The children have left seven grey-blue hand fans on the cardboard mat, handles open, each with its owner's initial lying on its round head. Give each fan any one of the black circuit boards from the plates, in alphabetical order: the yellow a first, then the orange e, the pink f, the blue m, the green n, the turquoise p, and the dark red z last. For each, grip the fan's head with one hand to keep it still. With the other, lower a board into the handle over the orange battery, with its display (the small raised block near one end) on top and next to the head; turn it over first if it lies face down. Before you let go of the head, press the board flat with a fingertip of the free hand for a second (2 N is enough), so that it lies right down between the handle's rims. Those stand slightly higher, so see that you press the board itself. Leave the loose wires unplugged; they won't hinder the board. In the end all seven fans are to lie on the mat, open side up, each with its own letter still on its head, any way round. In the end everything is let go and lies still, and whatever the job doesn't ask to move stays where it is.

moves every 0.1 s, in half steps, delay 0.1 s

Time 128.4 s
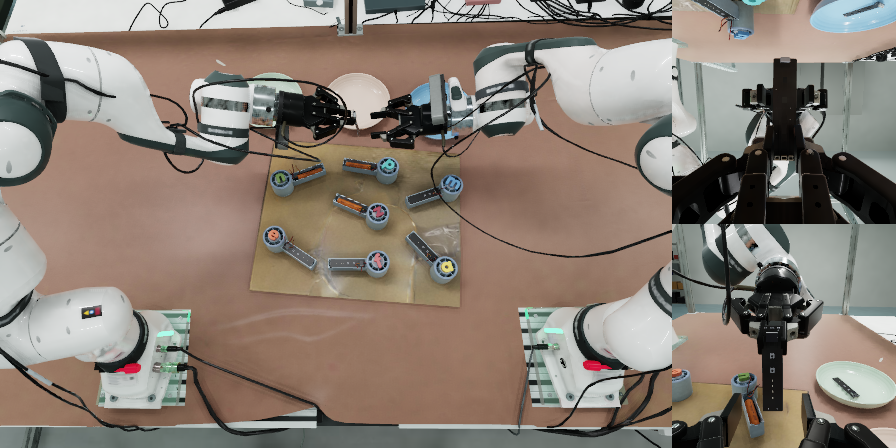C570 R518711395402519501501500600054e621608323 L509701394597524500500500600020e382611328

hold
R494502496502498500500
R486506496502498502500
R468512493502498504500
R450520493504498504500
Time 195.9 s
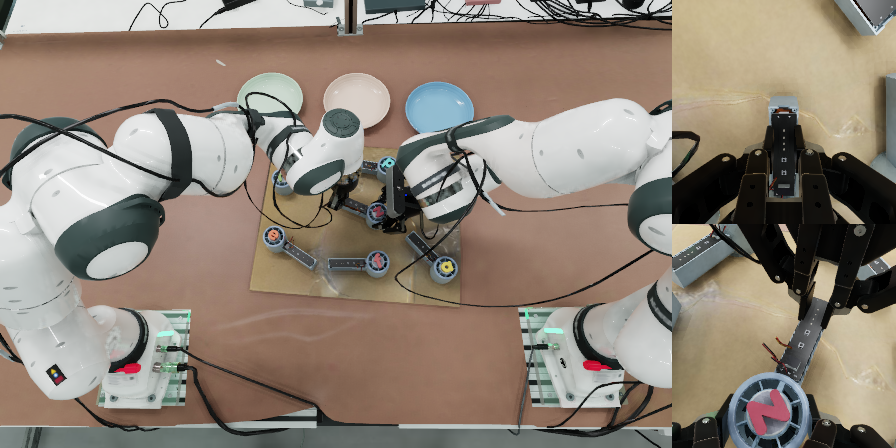C570 R521749350438579501501499600060e606604308 L502745360500600500541500591020e422609304

R502512498
R502512498
R502512498 L498498496
R502512498 L498498496
R502512498 L498498496
R502512498 L498498496
R502512498 L498498496
R502512498
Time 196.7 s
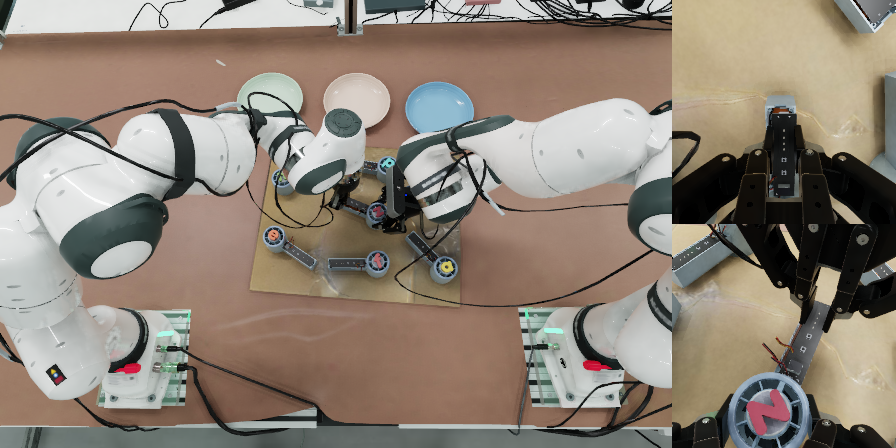C570 R521749350438578501501499600060e606604308 L502745360499600500541500591020e423610304

R502512498
R502512498
R502512498
R502512498 L498494500
R502512498 L498490500
R502512498 L500490500
R502512498 L500492500
R502512498 L500492500
R502512498 L500492500
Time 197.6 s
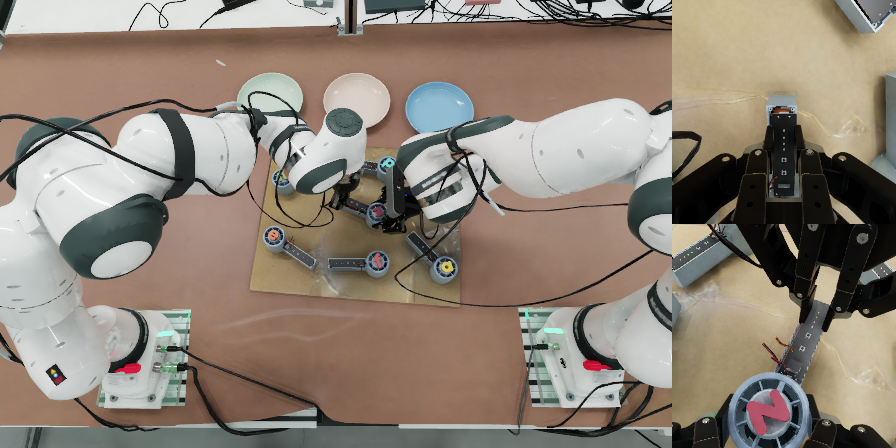C570 R521749350438578501501499600060e606604308 L502745360499600500541500591020e423610304

R502512498 L500496500
R502512498 L500498500
R502512498
R502512498 L500500500
R502512498
R502512498
R502512498
R502512498
R502512498
R502512498
R502512498
R502512498
R502512498
R502512498
R502512498
R502512498
R502512498
R502512498 L500496500
R502512498 L500492500
R502512498 L500492498
R502512498 L500492498
R502512498 L500492498
R502512498 L500492498
R502512498 L500494498
R502512498 L500498498
R502512498
R502512498 L498502496
R502512498
R502512498
R502512498
R502512498
R502512498
R502512498
R502512498
R502512498
R502512498
R502512498
R502512498
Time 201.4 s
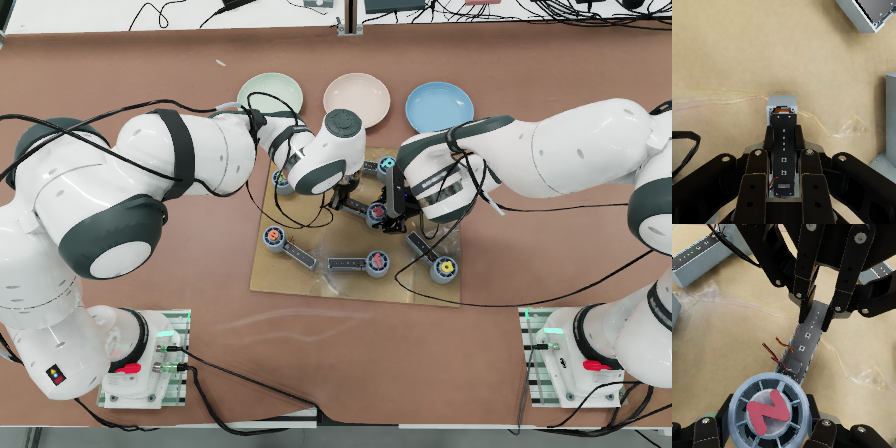C570 R521749350438578501501499600060e606604308 L502745360499600500541500591020e423610304

R502512498
R502512498
R502512498 L500498500498498500514
R502512498 L500496500498498500511
R502512498 L500492500498498500511
R502512498 L500486500498498500506
R502512498 L500488502
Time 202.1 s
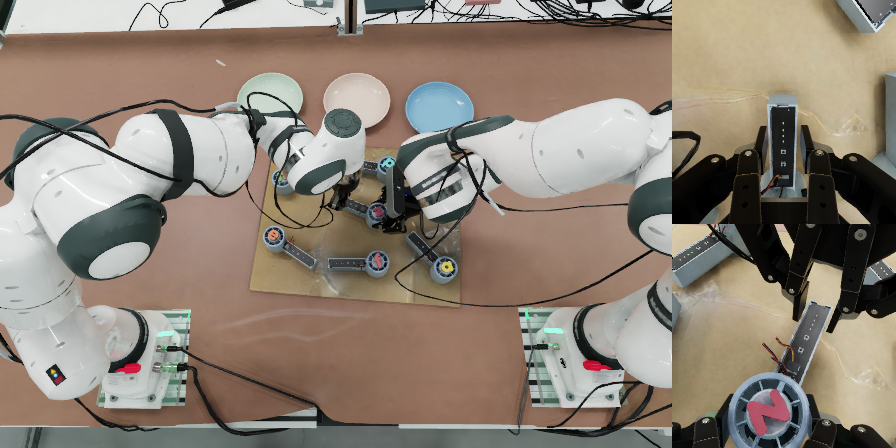C570 R521749350438578501501499600060e606604308 L502744360500600501541499591031e422609304

R502512498 L500492502
R502512498 L504496514
R502512498 L509500526
R502512498 L509502528
R502512498 L509504528
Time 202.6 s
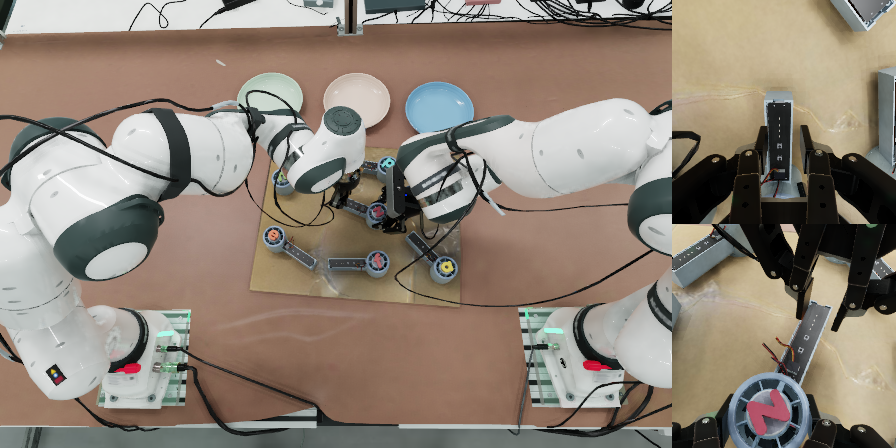C570 R521749350438578501501499600060e606604308 L503743361501600501540499592031e422609304

R502512498 L509512524
R502512498 L508520518
R502512498 L508526516
R502512498 L508530516
R502512498 L510530516
